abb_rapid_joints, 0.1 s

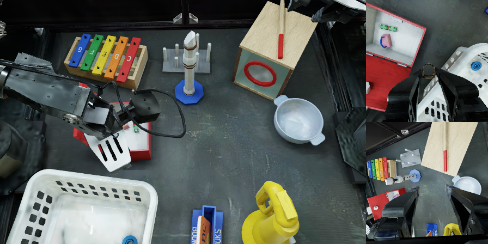R joints -19 -27 13 -19 81 87, 148 -211 332, 43 24 -87, -19 -92 -35, 45. L joints -10 -7 28 5 65 -41, -41 160 139, 6 -9 -99, -89 -45 -1, 23. Camera -296 21 770, 45 -1 -89, -2 -100 -1
T_ROB_R: MoveAbsJ [-18.7,-27.1,13.2,-19.1,80.9,87.4], vmax, fine, tool0;
T_ROB_R: g_MoveTo 45.1;
T_ROB_L: MoveAbsJ [-10.4,-7.2,27.7,5.3,64.6,-40.5], vmax, fine, tool0;
T_ROB_L: g_MoveTo 22.6;

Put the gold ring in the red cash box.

T_ROB_R: g_MoveTo 45.3;
T_ROB_L: MoveAbsJ [-4.2,-3.7,28.2,3.6,62.3,-35.9], vmax, fine, tool0;
T_ROB_L: g_MoveTo 0.0;
